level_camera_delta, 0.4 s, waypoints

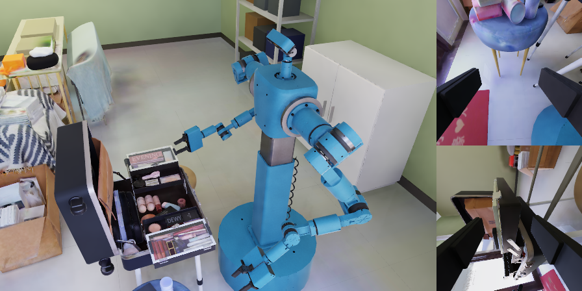R -236 1137 1641, -81 14 -57, 12 99 9, 60. L 83 1270 851, -71 67 -21, -28 0 96, 72. Base. Camera 1284, 0 56 83, 100 0 0

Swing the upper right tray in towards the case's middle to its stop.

R473502492500500500501 L500500500500500500500 B500500500
